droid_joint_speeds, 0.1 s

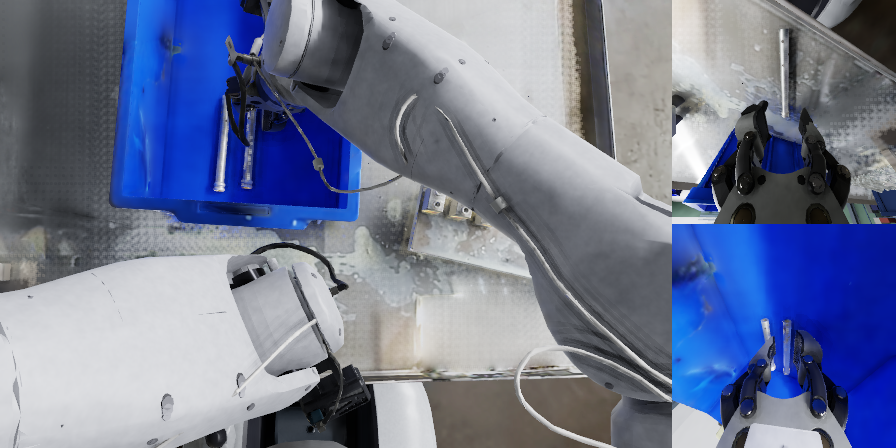R joints 15 -96 -41 -49 80 29 41, 510 82 28, 5 37 -93, -6 -93 -37, 25. L joints -49 -89 46 -119 36 -33 -14, 253 39 53, -2 -2 -100, -43 90 -1, 40. Camera 304 8 694, 8 -5 -100, -1 -100 5

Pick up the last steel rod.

[0.22, 0.05, 0.06, -0.12, 0.04, 0.10, 0.08, 0.78, 0.28, -0.25, 0.11, 0.08, 0.00, 0.30, -0.24, 0.73]
